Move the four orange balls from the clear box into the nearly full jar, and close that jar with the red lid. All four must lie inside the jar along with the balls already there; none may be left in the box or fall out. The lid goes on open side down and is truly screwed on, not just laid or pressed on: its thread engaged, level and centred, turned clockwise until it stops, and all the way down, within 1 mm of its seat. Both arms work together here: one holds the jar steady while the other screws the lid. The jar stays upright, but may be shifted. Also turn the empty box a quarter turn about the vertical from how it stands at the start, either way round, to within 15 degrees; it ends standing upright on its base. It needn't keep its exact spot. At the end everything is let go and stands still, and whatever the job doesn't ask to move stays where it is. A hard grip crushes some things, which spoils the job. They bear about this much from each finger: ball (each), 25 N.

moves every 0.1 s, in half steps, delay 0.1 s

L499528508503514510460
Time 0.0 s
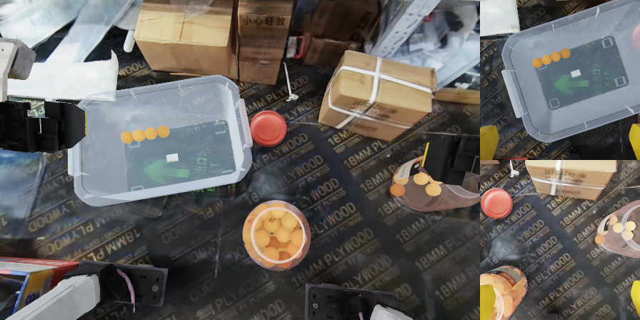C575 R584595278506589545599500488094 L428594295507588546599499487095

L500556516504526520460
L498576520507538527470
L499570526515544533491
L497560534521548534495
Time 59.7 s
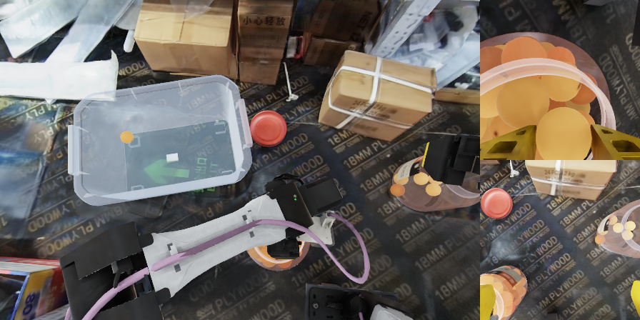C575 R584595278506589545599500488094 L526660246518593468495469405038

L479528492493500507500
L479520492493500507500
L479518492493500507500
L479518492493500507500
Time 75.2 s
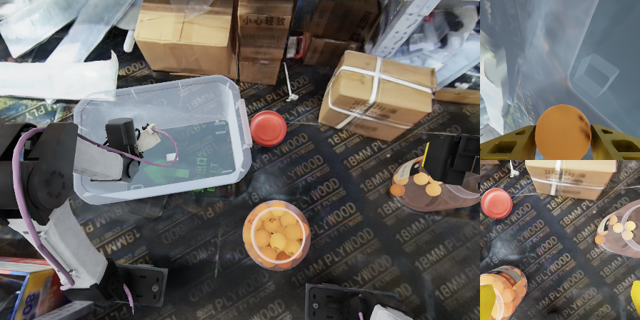C575 R584595278506589545599500488094 L411691321460573555535568436038

L541420470470526481500
L560418458464532477500
L578436438455534476500
L591446423450536477500
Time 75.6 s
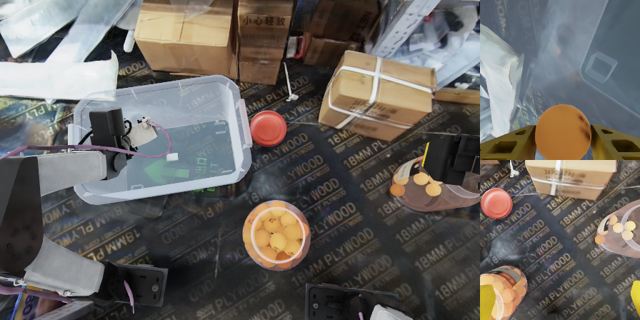C575 R584595278506589545599500488094 L416675319470579554534562429038

L604452414450536477500
L606450407450532477500
L594458413456526480500
L582464418460520482500
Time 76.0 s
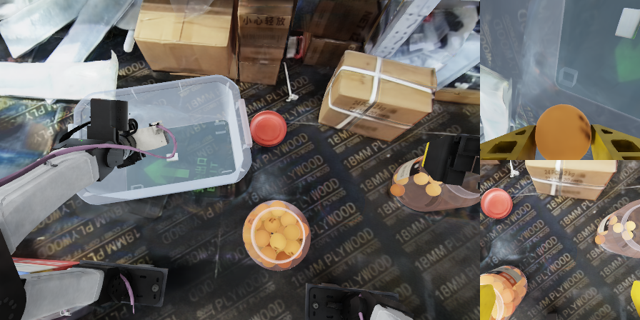C575 R584595278506589545599500488094 L431664310486589543525545414038

L573470425464516483500
L569470429468514483500
L572466435472512483500
L574462437474512484500
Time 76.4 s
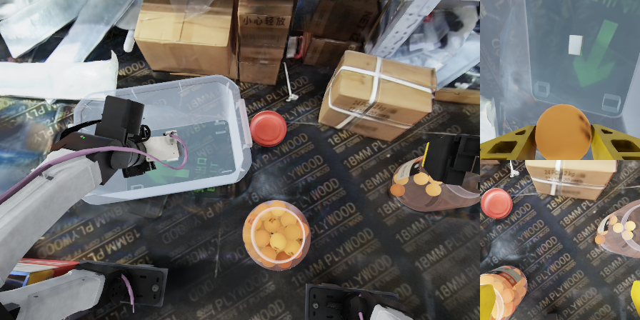C575 R584595278506589545599500488094 L443658300495595530519531407038

L574462439476512484500
L574464439476512484500
L574466437476510484500
L574468437476510484500
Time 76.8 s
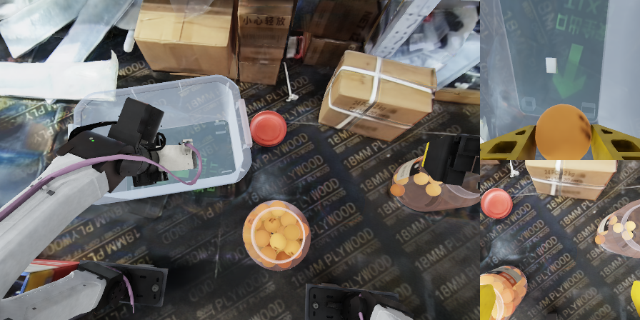C575 R584595278506589545599500488094 L454653292503597522513522403038

L576468436476510484500
L574468437476508484500
L576470436476508484500
L576472436477508486500
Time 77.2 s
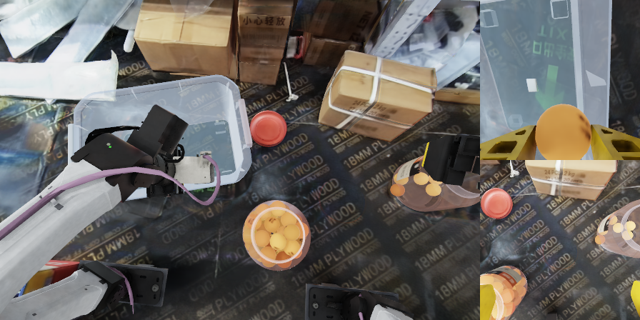C575 R584595278506589545599500488094 L466649283509599514507513401038

L576472436477508486500
L578476438477508486500
L578482438475508486500
L578488438473508487500
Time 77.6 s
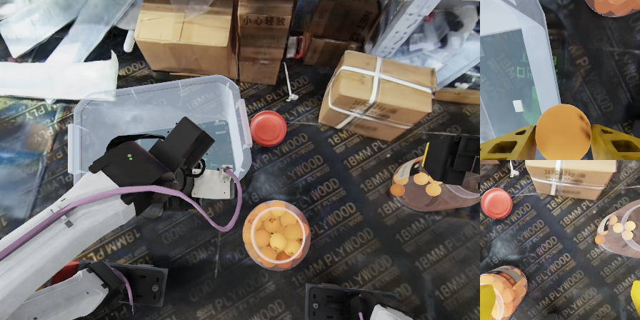C575 R584595278506589545599500488094 L478645274515599506501506400038

L580494438471510489500
L580496438471510489500
L583498440473510489500
L585502442473510487500
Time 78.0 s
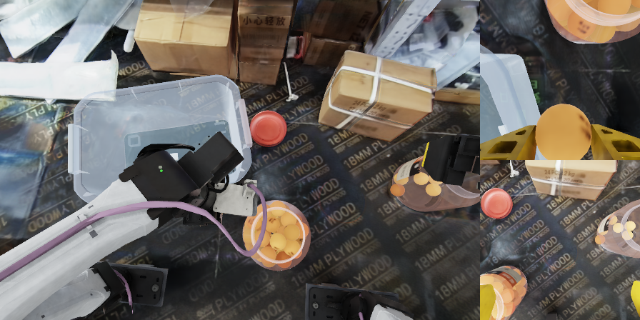C575 R584595278506589545599500488094 L489644265520598496494497400038

L587506445471512487500
L586508451472512485500
L569504467479508486500
L562506476481508486500
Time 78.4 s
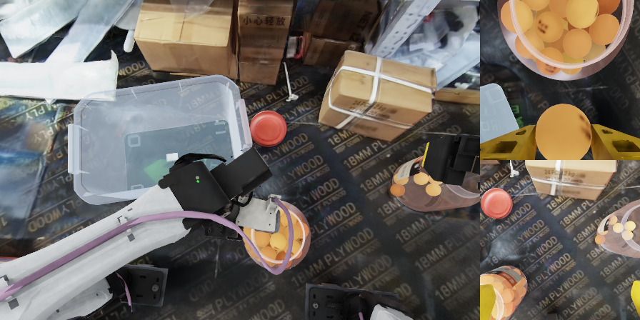C575 R584595278506589545599500488094 L500646257523596485488487402038

L559508482481508488500
L559512486481508488500
L553512485483508490500
L545508488485508489500
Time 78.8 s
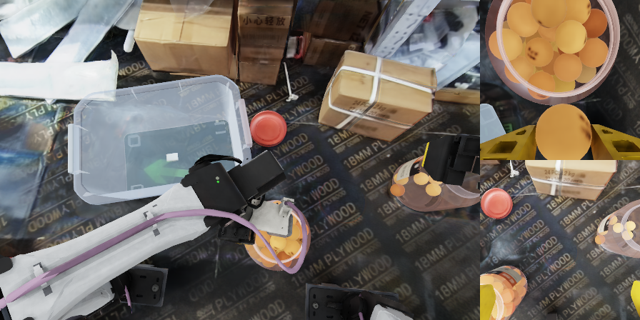C575 R584595278506589545599500488094 L506648255526594478484482403038

L541504488487508489500
L539504490487508491500
L537504490487508491500
L535504491487508491500
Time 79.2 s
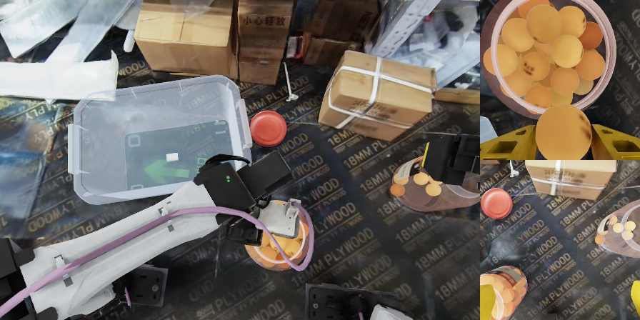C575 R584595278506589545599500488094 L510649254528593475482479404038

L533506489487508491500
L527504489489506493500
L523502492491506493500
L520500494491506495500
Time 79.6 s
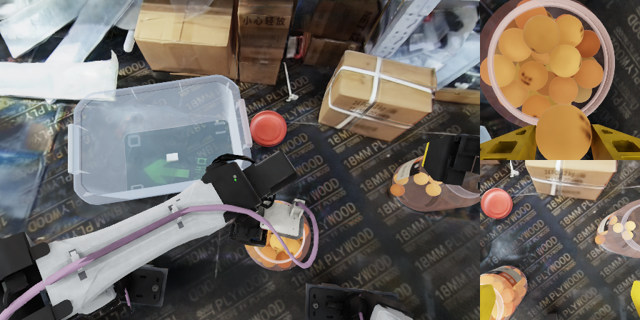C575 R584595278506589545599500488094 L512650253529592472481477405038

L518500494491506495500
L518500494491506495500
L516500494494504497500
L512500495494504497500
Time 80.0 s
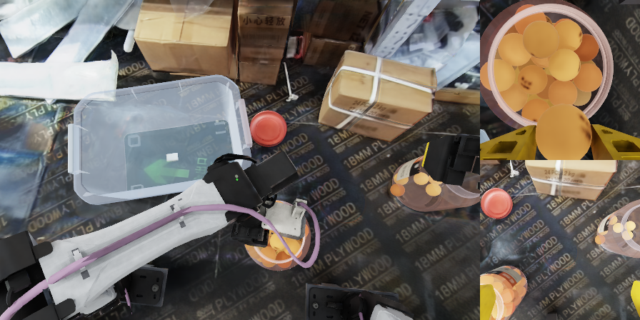C575 R584595278506589545599500488094 L513650253530591471480476405038

L508500495
L504498498
hold
hold
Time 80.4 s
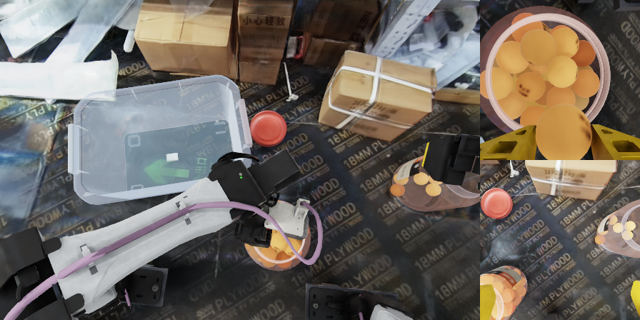C575 R584595278506589545599500488094 L515650252531590468478474406038

hold
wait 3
L502506502513498509500
L506510501526496518500
L508512503537492525500
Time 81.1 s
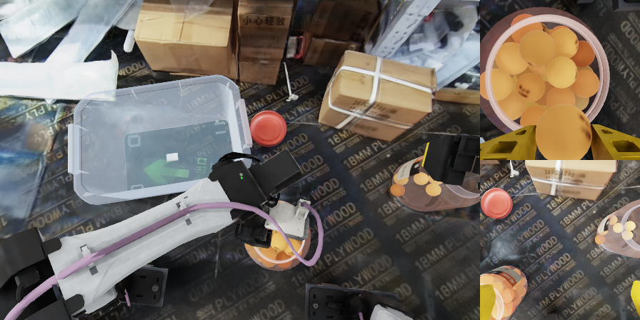C575 R584595278506589545599500488094 L515650252530591470477476406038

L507516509543488528500
L502518520545484532500
L500520524547482532500
L499518526549482531500
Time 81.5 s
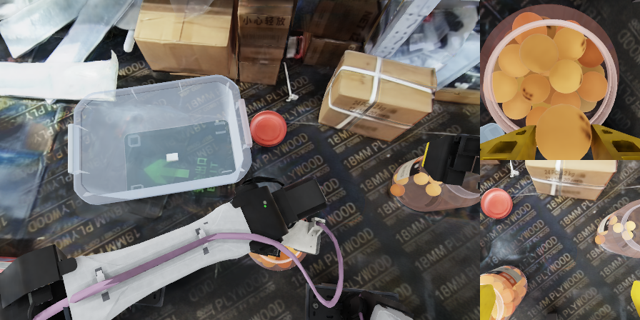C575 R584595278506589545599500488094 L518651250519597486478491403038

L496516524549482531500
L495518527543482526500
L493522527538482522500
L488528525528484515500
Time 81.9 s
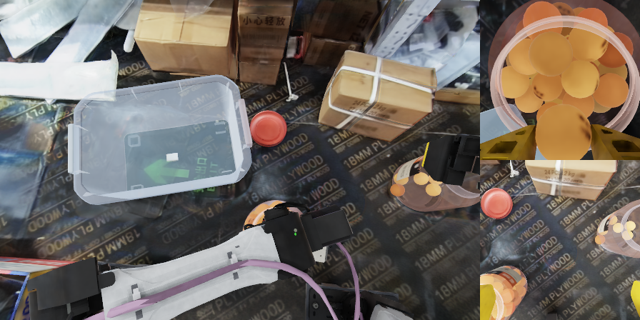C575 R584595278506589545599500488094 L520655250506600505481506402038

L490528523521488510500
L492526519515490505500
L495520515512492501500
L493522511510494501500
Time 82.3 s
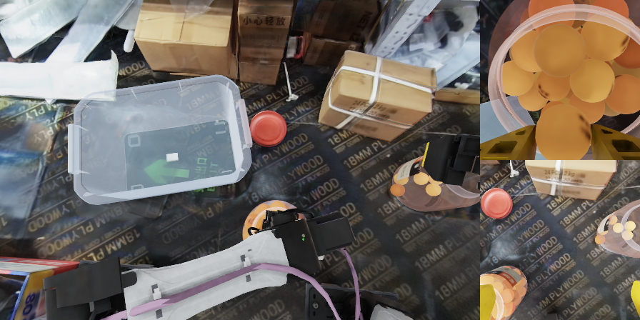C575 R584595278506589545599500488094 L520658252502599512484512402038

L491526509508494503500
L491530509508494503500
L491532509508494503500
L489532509508494503500
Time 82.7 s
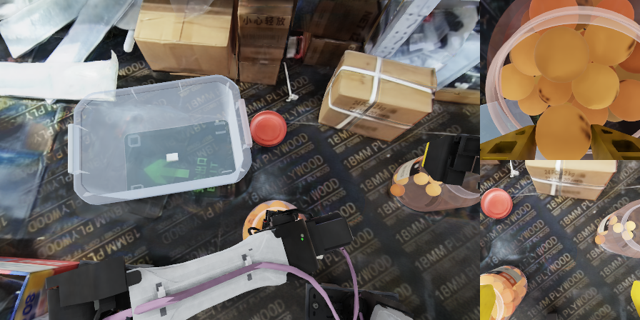C575 R584595278506589545599500488094 L520660252502599512484513402038

L491524509508494503500
L491518509508494503500
L491514509508494503500
L491512507508496503500
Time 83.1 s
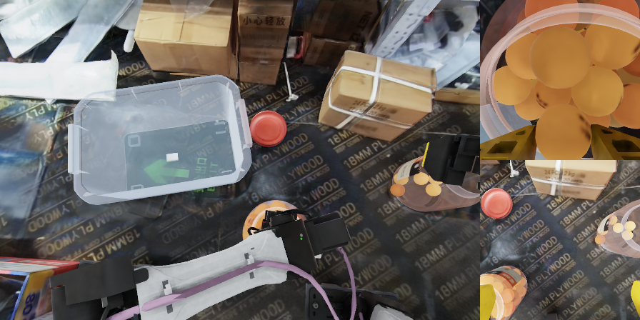C575 R584595278506589545599500488094 L520662252502599513485513402038

L491512507508496503500
L490510505506496503500
L494506505
L498504504
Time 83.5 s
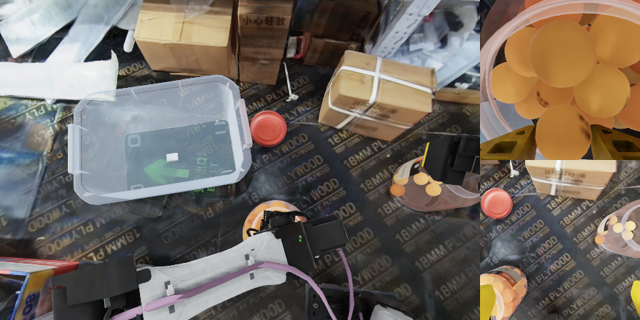C575 R584595278506589545599500488094 L519663253500599515486515402038

hold
hold
hold
hold
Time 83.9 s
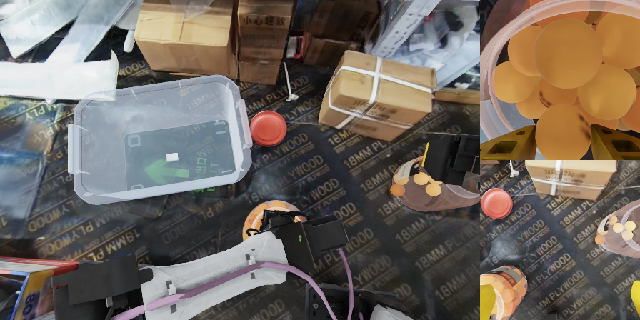C575 R584595278506589545599500488094 L519663253500599516487516402038

R486520517496496500460 L498500498498500500511
R471540535492492501460 L498500498498500500511
R461560550488488499460 L498500498498500500507
R463572558486492499475 L494472501498498498500
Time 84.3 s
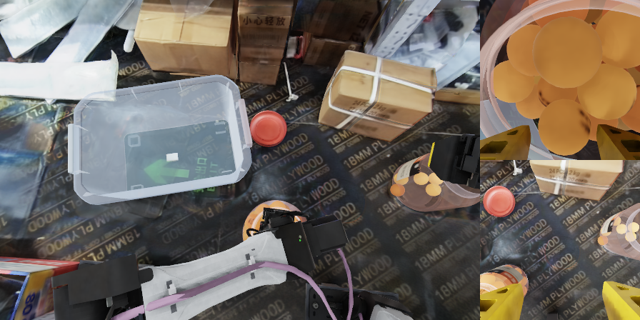C575 R581598281504590543600500492050 L519663253500599516486516402048

R468572559490496499484 L488446503498496498500
R469570557494498499500 L485422508496494498500
R482546542 L493422507497494494500
R482546542498500496500 L474426521497490492500
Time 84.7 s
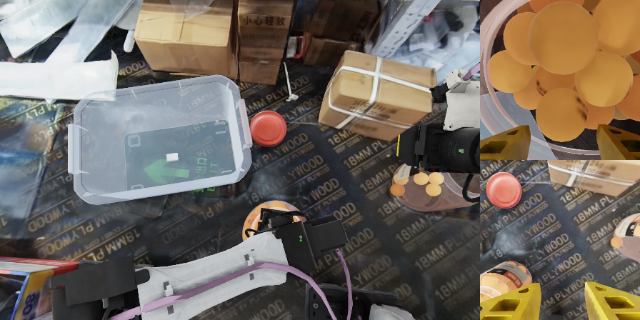C575 R575609288500593536600501498030 L517661253497599516486515402048

R478552546498498496500 L447442529497488492500
R469570551496496496500 L425452537495486494500
R478556538 L440464526496490496500
R478554540498500498500 L444470524496494496500
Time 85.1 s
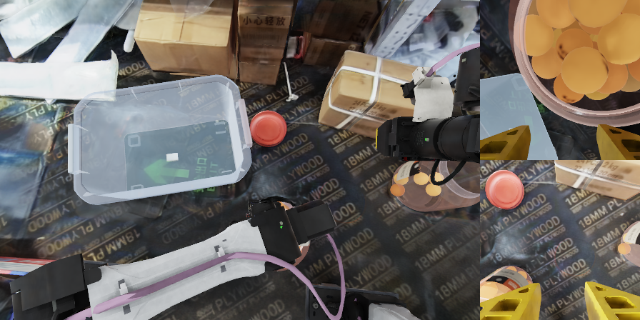C575 R570617294500594534600500500030 L510654258498599515495515401048

R476554545500500498500 L440474522495498494500
R467570549496498498500 L422476528495496494500
R475558537 L448472525497498492500
R478558538496498498500 L454470525499500490500
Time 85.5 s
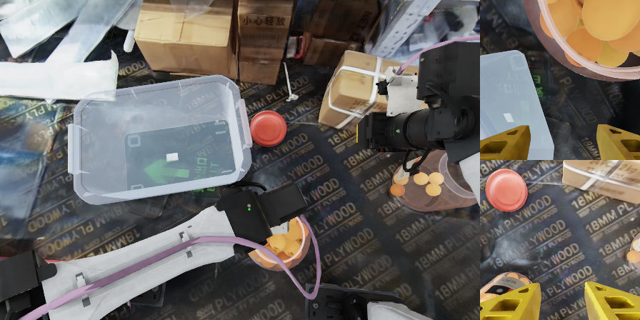C575 R566626300499595532600500502030 L498653262496599513500513401048

R476558541 L448476523497502492500
R466572547498498498500 L428478525497500494500
R475560533 L450476523499500492500
R475560535496498498500 L450476521499502492500
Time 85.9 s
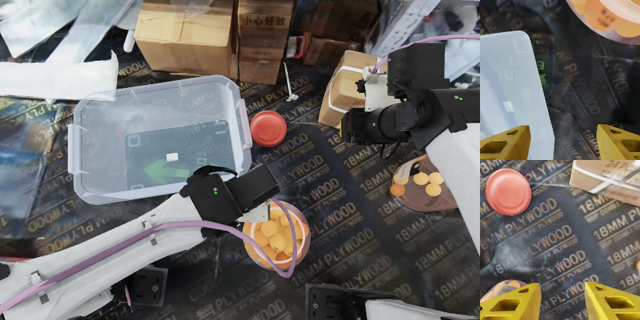C575 R562634306498595530600500504030 L489652266497599511504512401048

R476558539 L444478520497502494500
R466572545496498496500 L426480523497500494500
R473558535 L445480517499500494500
R473554537498498498500 L447480513497502494500
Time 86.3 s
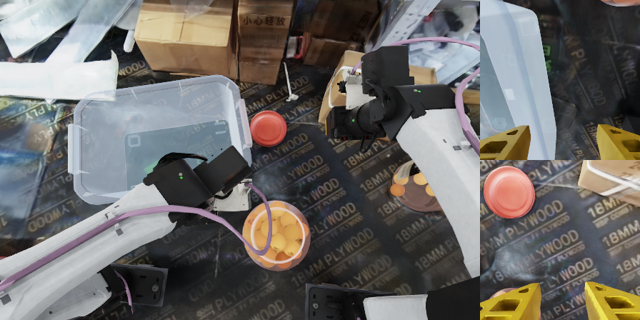C575 R558644310498596527600500505030 L479651271497599511508511401048

R474548545 L441480514497502494500
R467560555502498498500 L423482517495498494500
R472546543 L441482510
R472548543500498498500 L444486507496502496500
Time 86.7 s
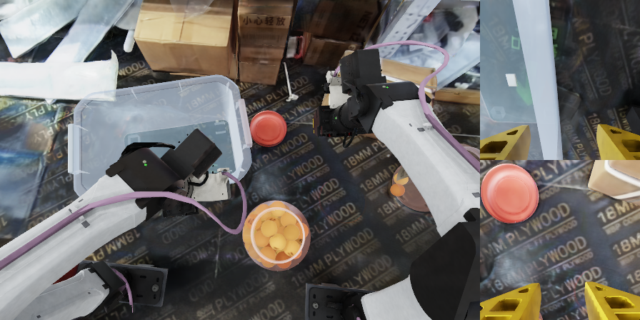C575 R554654315498597525600501507030 L469649274498599510513510401048

R472548545502498498500 L441490510496500496500
R465560556502496498500 L423492514493496495500
R474550539 L442490508497498494500
R473554537498498498500 L476488498497506494500
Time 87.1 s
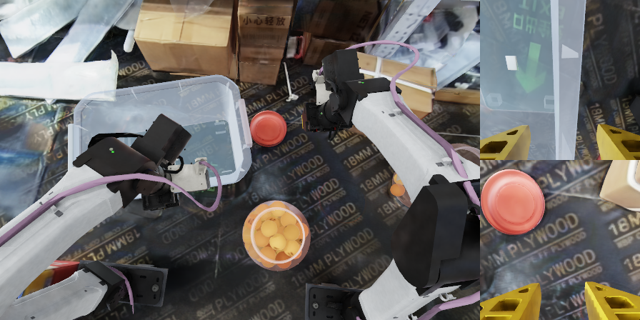C575 R549662321497597524600501509030 L458650278497600508519508402048

R472554541498498498500 L499488492499510494500
R465564552 L505488491499508494500
R460580546496496498500 L503488492499506494500
R462584540494496497500 L503488492499506494500
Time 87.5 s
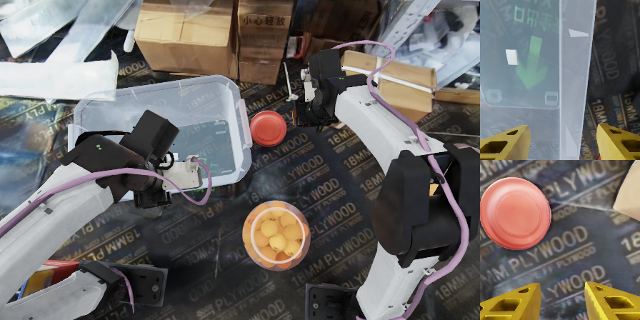C575 R545671328497597522599501510030 L456649278498600507518507402048

R466576540496496496500 L503488494
R475554529 L502492496
R480546520498498498500 L502496498
R486542517498498498500
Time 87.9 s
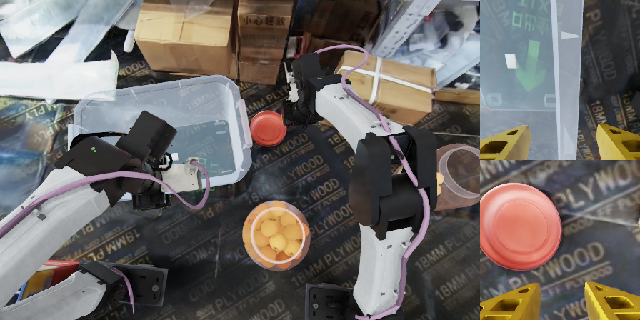C575 R541682333497598520599501513030 L456648277500600507515507401048

R486544517496496498500
R487546509494496497500
R486542503494496497500
R488536497494496497500
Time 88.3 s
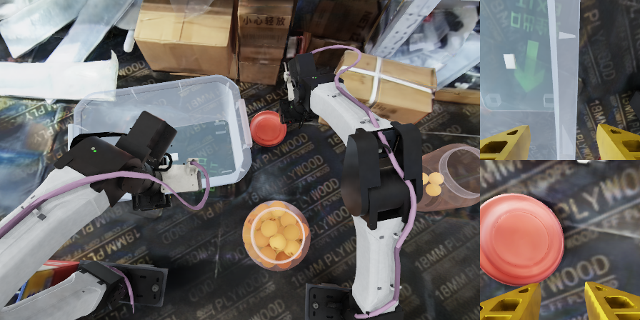C575 R539686337496598520599501513030 L456648276500600506515506401048

R488532497494496499500
R490530499494496499500
R490532499494496499500
R490532497494496497500
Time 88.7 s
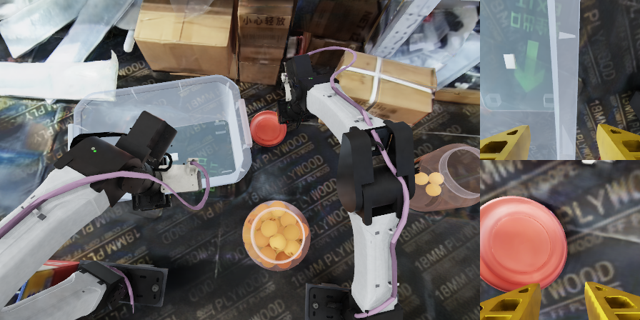C575 R539689338496598520599501513030 L456648276500600506515506401048

R491528491494496497500
R493524489494496497500
R493518489494496497500
R495518490494496497500
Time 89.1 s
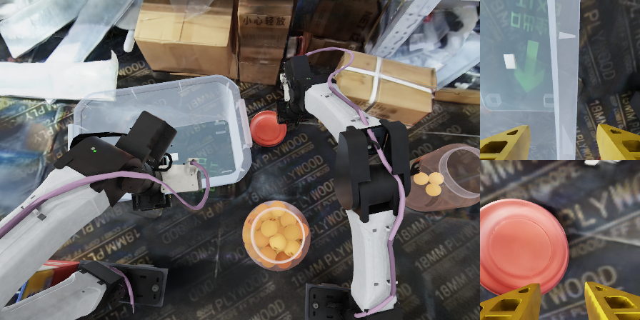C575 R538691338496598519599501514030 L456648276500600506515506401048

R495518490494496497500
R495518488494496497500
R495518486494496499500
R497512490
R500506496
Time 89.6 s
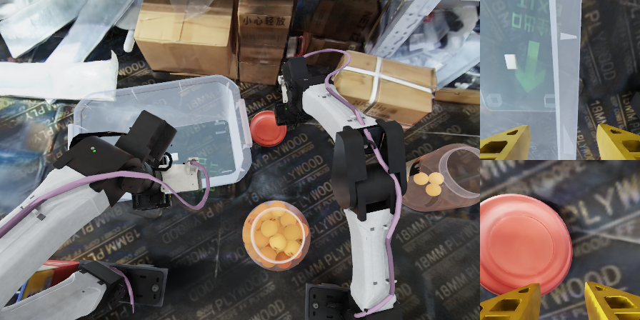C575 R537692337497598517599501515030 L457648277500600507515506401048

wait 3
R500498502
hold
hold
R507522507488502497500 L500508500500500502519
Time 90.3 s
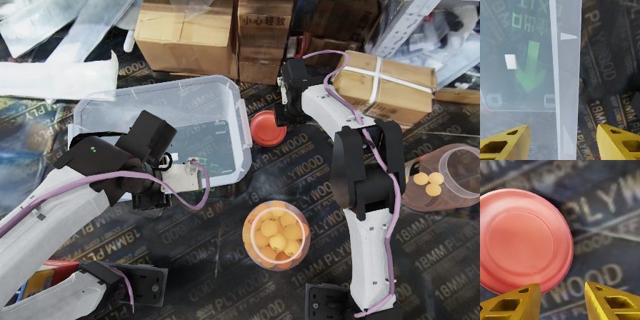C575 R537693337497599516599500516030 L457648277500600507515506401048

R513546513478502496500 L500516500500498502519
R519566510471502495500 L498526500500498502510
R525574484463500494500 L498538498
R527564465467500493500 L495552494
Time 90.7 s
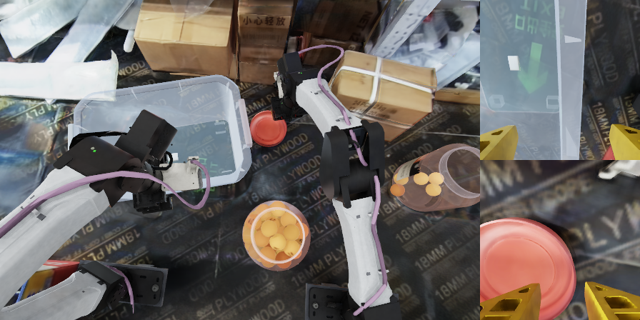C575 R536699344498599513599500516030 L457648278501600508515508401066

R523548466476502496500 L493560493
R517534464482502498500 L495560494
R511524485492502499500 L496556496
R509520493 L498550496
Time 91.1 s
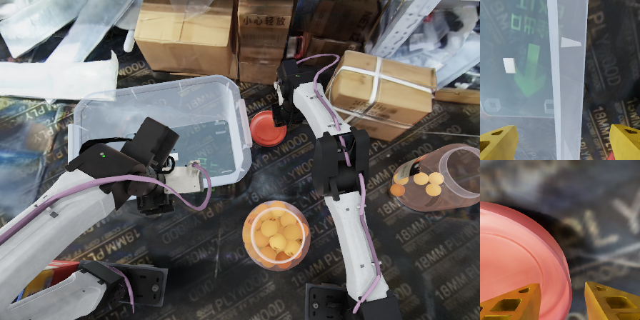C575 R538708340500600502599500516030 L457654277501600508515508401066

R508514495 L496540496
R508510497 L495538494
R508504499 L495538492
R506504499 L493542489494498505500
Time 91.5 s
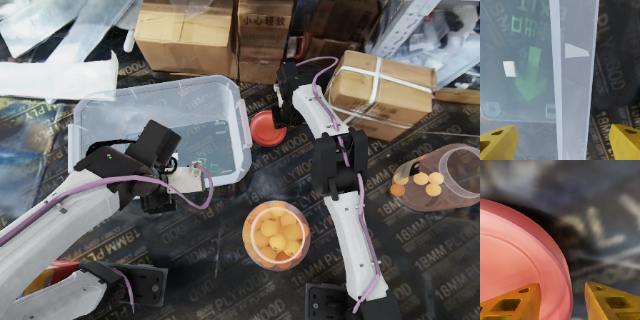C575 R538710339500600501599500516030 L457657278502600509515509402066

R508504499 L493542489494498505500
R508504499 L493542489494498505500
R508502499 L493534489494498505500
R506502499 L493530489494498505500
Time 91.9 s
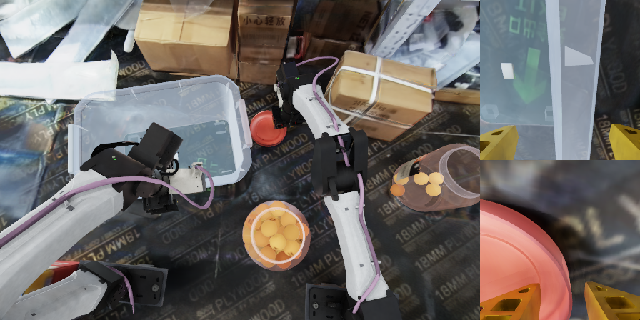C575 R539710339500600501599500516030 L457660278502600509515509402066

R504502498 L493524487494498505500
L491524487494498505500
R498504496 L490524485492498505500
R500502496 L490524485492498505500
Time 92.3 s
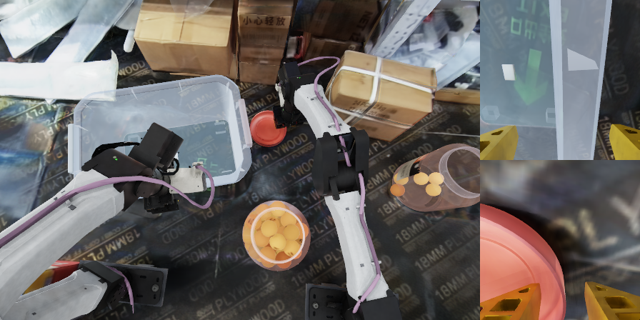C575 R539710340500600501599500515030 L457661278502599510515509402066

R498502496 L491520487494498505500
L495512492
R498502496 L498504498
hold
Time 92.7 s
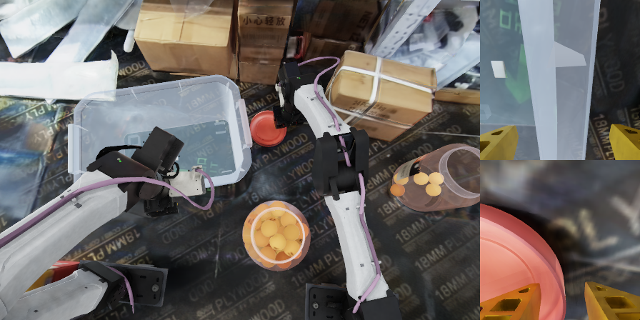C575 R539710340500600501599500515030 L456663277500600507516507402066

hold
hold
hold
R502502498498500500470 L500500498500502500460
R502500498498500500470 L500500498500502500460
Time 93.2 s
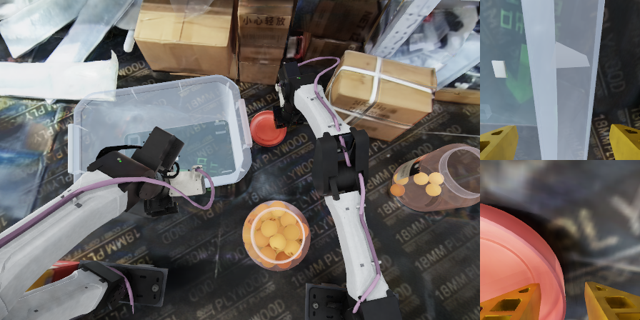C575 R539710340500600501599500515021 L456663277500600507516507402058

R500500498498500500489 L500500498500502500460
L500500498500500500473
L500500496498500500480
L500500496498500500480
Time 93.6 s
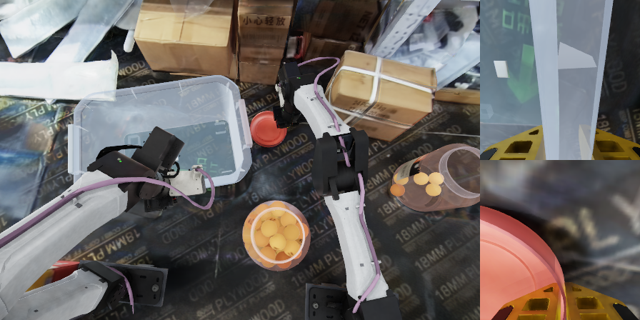C575 R539710340500600500599500515002 L456663277500600508516508402022

L500500496498500500480
L500500496
L500500496
L500500496
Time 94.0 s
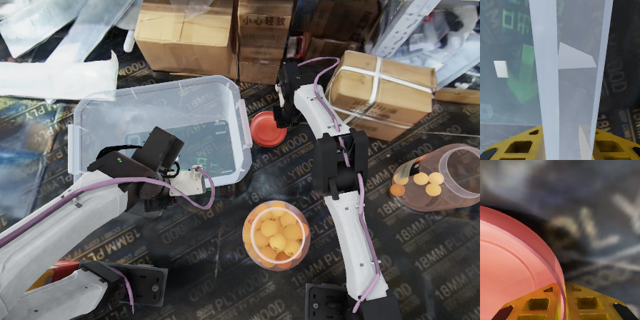C575 R539710339500600500599500515002 L456663277500600508516508402022

L500500496
R502470498500504500499 L487500491
R504440496500506500499 L473500487
R505412493500510500499 L460500482
R504412500502508500499 L464502483
R507390507508512501499 L462502486
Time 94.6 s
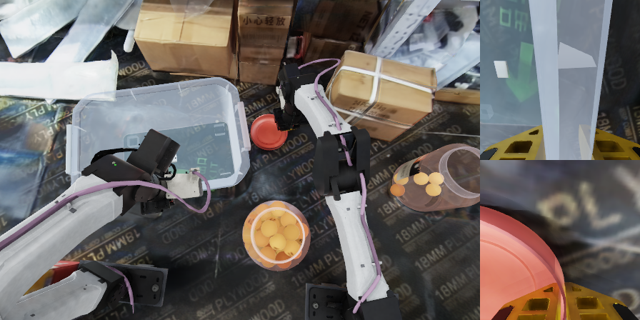C575 R540709336501600495599500514002 L454663276500600508515508401022

R509376509512514501499 L460500486
R514362501512516501499 L452500483
R510382515516512502499 L460500486
R511386507516512502499 L475500488498488502490
